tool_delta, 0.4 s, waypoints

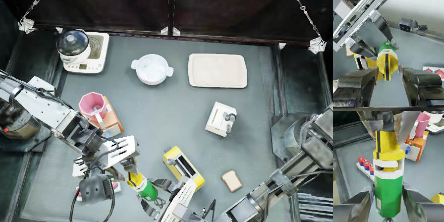R -41 706 101, -70 54 47, 56 0 83, 38. L -78 641 125, 43 86 -28, -89 36 -27, 31. Camera 877, 2 91 41, 100 -2 0

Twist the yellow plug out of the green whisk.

R500500500500500500462 L501498505500500499499
